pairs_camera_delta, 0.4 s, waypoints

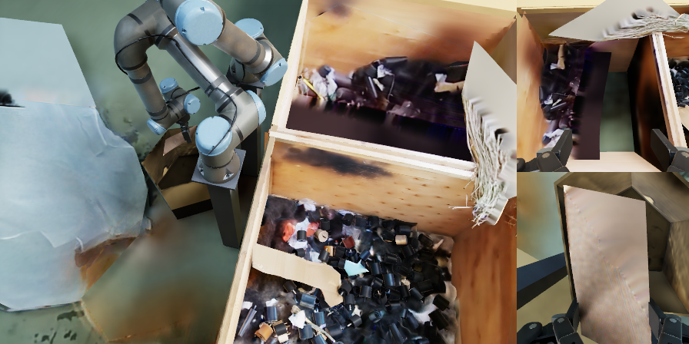R -329 -169 1896, 12 62 77, -21 -75 63, 74. L 342 -589 1276, 47 49 74, -23 87 -43, 87. Camera 2229, 0 -44 -90

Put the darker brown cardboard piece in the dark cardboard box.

R: position x=+3 y=-6 z=+11 rotation rx=+0.4 ry=+0.3 rz=+2.2 grip=-40
